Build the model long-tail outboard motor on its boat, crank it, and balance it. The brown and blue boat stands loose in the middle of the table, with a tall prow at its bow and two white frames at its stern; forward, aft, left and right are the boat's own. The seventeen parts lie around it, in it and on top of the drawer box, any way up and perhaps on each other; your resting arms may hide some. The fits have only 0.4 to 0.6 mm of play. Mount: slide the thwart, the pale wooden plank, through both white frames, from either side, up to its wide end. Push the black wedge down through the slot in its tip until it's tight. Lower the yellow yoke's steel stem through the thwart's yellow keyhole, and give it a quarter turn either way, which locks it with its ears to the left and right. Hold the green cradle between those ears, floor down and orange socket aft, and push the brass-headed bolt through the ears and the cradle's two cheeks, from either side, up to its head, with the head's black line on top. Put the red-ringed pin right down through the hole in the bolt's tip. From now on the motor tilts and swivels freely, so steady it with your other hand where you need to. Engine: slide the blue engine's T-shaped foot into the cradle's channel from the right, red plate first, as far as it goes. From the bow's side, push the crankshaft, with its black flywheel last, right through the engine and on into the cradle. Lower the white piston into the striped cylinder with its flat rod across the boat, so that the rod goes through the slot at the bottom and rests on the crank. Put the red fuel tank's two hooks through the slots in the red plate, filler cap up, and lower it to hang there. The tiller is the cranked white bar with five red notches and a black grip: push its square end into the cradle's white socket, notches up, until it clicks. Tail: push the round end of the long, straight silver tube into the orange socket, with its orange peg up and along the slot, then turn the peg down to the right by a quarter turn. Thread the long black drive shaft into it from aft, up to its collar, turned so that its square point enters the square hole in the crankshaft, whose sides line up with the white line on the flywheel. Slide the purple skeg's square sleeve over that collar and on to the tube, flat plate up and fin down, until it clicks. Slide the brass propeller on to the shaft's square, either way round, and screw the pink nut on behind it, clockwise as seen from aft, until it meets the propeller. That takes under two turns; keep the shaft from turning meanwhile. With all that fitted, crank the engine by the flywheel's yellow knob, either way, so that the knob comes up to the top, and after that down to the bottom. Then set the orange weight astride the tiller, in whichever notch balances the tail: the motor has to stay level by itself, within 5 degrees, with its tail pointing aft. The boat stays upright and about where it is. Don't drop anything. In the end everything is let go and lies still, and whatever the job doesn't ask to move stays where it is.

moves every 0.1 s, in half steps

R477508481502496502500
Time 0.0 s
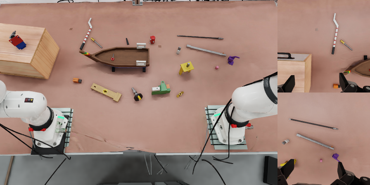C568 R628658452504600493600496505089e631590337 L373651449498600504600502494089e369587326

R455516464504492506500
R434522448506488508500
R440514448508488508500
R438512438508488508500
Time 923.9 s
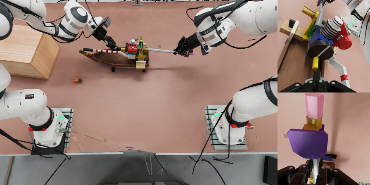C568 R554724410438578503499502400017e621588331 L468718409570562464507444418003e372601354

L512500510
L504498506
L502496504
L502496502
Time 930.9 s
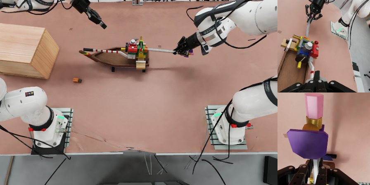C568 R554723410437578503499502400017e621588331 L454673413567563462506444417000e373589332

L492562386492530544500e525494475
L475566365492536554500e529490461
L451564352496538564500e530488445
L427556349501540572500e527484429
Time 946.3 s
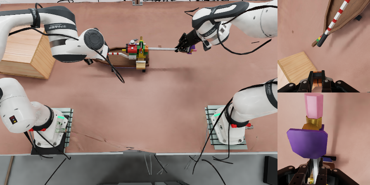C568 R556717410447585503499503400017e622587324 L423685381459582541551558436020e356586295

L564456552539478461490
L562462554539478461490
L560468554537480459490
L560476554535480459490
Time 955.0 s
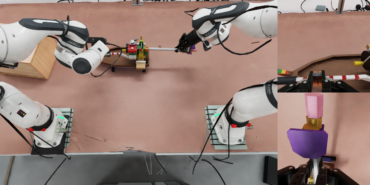C568 R556717410447585503499503400017e622587323 L444706401502571571600499498020e372585303

L500506500
L500504500
L500504500
hold
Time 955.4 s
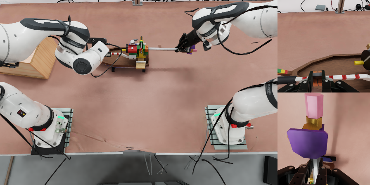C568 R556717410447585503499503400017e622587323 L444707401502571571600499498021e373585304

hold
hold
hold
R498500500500500500514
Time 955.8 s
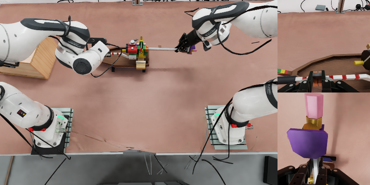C568 R556717410447585503499503400017e622587323 L444707401502571571600499498021e373585304

R498500500500500500514
R498500500500500500514
R498500498498498500507
R496500496
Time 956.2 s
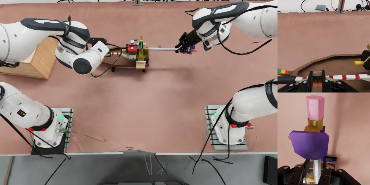C568 R556717410447585504498503400031e622587323 L444707401502571571600499498021e373585304

R496500496
R496500496
R496500496
R496500496
R496500498
hold
R502492500
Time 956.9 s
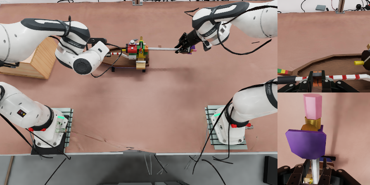C568 R556718410447585502499502400031e622587323 L444707401502571571600499498021e373585304

R508486502
R512476502
R518466505
R526452503
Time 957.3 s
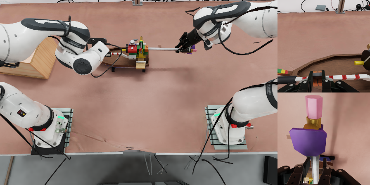C568 R557715409447585501500502400031e622586321 L444707401502571571600499498021e373585304

R532442503
R540426501
R544412498
R546404496
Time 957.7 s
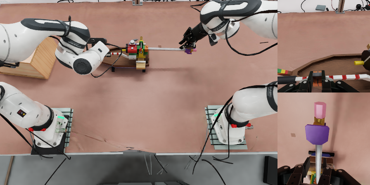C568 R561706410447585501500501400031e624585313 L444707401502571571600499498021e373585304

R546398494
R534426495
R522456497
R510482498
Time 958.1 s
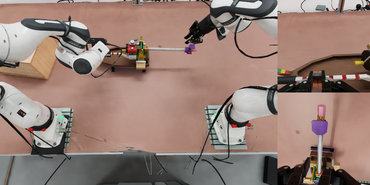C568 R566695410447585502500502400031e625586304 L444707401502571571600499498021e373585304

R508500498
R506504500
R506504500
R504500502
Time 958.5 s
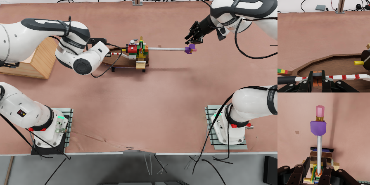C568 R566695409447585502500502400031e625586303 L444707401502571571600499498021e373585304

R504500502
hold
hold
hold
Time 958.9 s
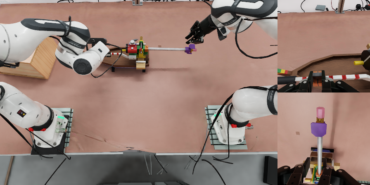C568 R567695409447585502499502400031e625586303 L444707401502571571600499498021e373585304

hold
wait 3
L498500500500498500524
L498500500500498500524
L498500500500500500524
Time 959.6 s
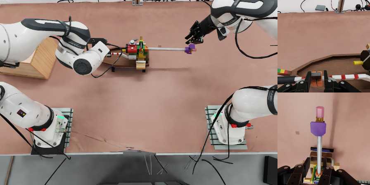C568 R566695409447585502500502400031e625586303 L445707400503570571600499497036e373585304

L496500502498500500515
L492502502
L492502504
L492502504
L492502502
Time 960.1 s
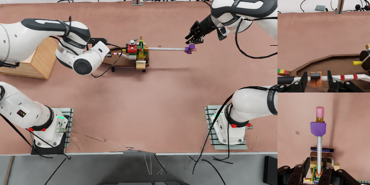C568 R566695409447585502499502400031e626586303 L445707401503570571600499498044e373585304

L494502502
L496502500
L498502498
hold
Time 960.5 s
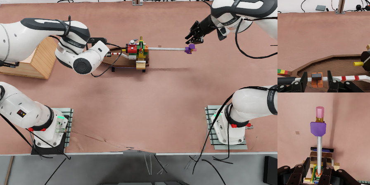C568 R566695409447585502499502400031e626586303 L444707401502571571600499498044e373585304

L498498492
L498492488
L497488484
L497480480
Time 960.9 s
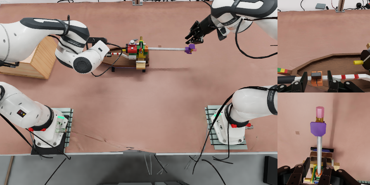C568 R566695409447585502499502400031e626586303 L444707400502572569600499498044e373585304

L497472474
L495464468
L493452460506500498500
L490444454508500500500
